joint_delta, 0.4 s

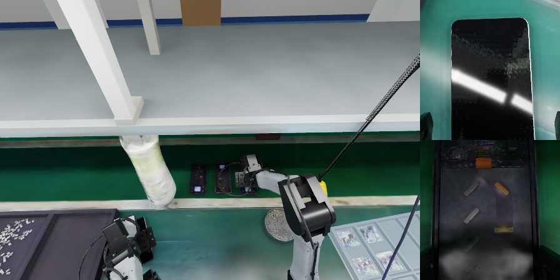R joints 16 115 66 -12 8 13, 443 -127 10, 49 0 -87, 1 -100 0, 79. L joints 37 45 18 -35 6 11, 165 331 43, 44 20 -88, 41 -91 0, 97. Camera -54 38 839, 68 1 -74, 0 -100 -2

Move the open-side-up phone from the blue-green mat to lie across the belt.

R500502505497501500484 L498500504499498497501
